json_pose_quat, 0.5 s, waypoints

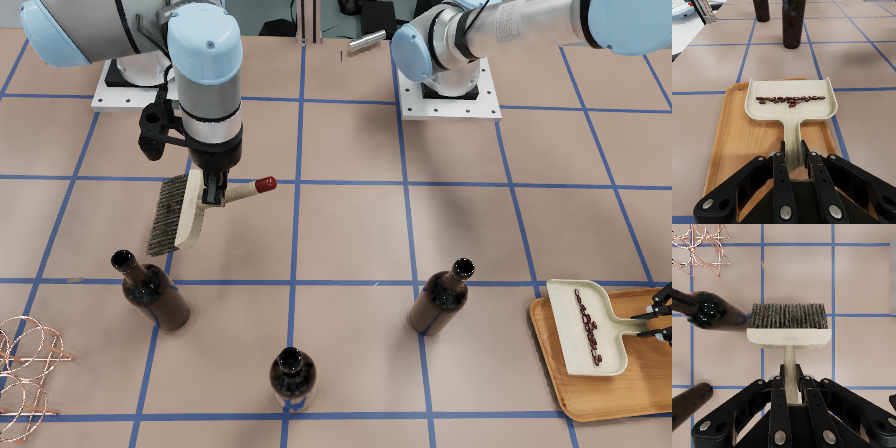R 471 -121 182, 1 -15 -99, -100 0 -2, 20. L 650 637 48, -1 -60 -80, -100 1 0, 27. Camera 872 47 801, -49 4 -87, 1 100 4
{"right": {"position": [0.471, -0.121, 0.182], "rotation": [0.048, 0.704, -0.706, 0.059], "gripper": 0.020}, "left": {"position": [0.650, 0.637, 0.048], "rotation": [0.224, 0.667, -0.676, 0.220], "gripper": 0.027}}

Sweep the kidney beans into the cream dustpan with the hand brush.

{"right": {"position": [0.478, -0.161, 0.170], "rotation": [0.088, 0.700, -0.702, 0.097], "gripper": 0.000}, "left": {"position": [0.651, 0.638, 0.041], "rotation": [0.216, 0.669, -0.678, 0.214], "gripper": 0.000}}
